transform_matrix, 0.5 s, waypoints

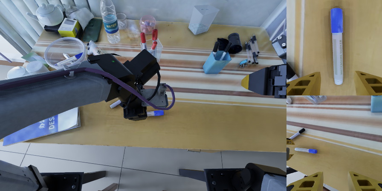R 241 -271 230, 45 44 -78, 17 -90 -40, 25. L 234 9 72, 3 -25 -97, -100 -7 -2, 36. Camera 56 10 545, 43 -2 -90, -2 -100 1
right matrix: 0.876 0.169 0.452 0.241 -0.051 -0.899 0.436 -0.271 0.480 -0.405 -0.778 0.230; gripper: 0.025
left matrix: 0.062 -0.998 0.032 0.234 -0.965 -0.068 -0.253 0.009 0.255 -0.016 -0.967 0.072; gripper: 0.036

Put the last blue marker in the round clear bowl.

right matrix: 0.875 0.172 0.453 0.241 -0.047 -0.900 0.433 -0.271 0.482 -0.400 -0.779 0.229; gripper: 0.024
left matrix: 0.060 -0.998 0.028 0.236 -0.964 -0.065 -0.258 -0.011 0.260 -0.011 -0.966 0.052
